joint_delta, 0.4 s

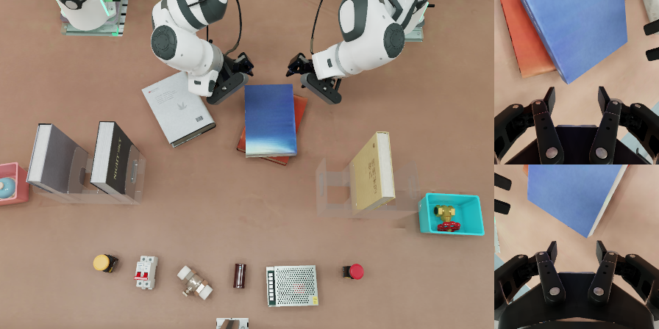R joints 30 24 26 -124 45 152 -13, 287 13 95, -26 47 -84, 35 -77 -54, 59. L joints -19 4 -21 -149 -62 145 35, 285 175 96, -23 -49 -84, -29 -79 54, 60. Camera 868 37 1045, -31 -1 -95, -2 100 0

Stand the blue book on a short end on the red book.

R508528499514499517497501 L491534497513481524514500
